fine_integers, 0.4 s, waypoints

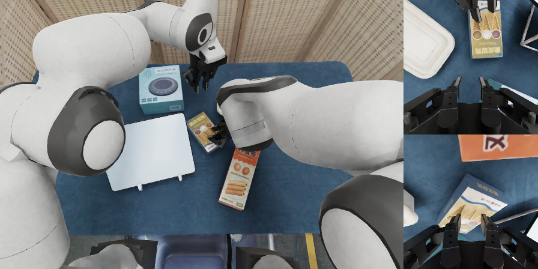R 459 -44 66, 14 56 -81, -94 33 6, 34. L 614 14 128, -25 -1 -97, -56 82 14, 28. Camera 137 -19 826, 38 2 -92, 6 -100 0
45925,-4360,6593,-14972,21507,5503,3356,61448,1425,12824,8813,-27612,-1027,2780

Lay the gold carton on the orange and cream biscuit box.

42544,-5802,8378,-13215,24956,3624,3353,57353,2899,9338,9935,-27765,-2374,2770
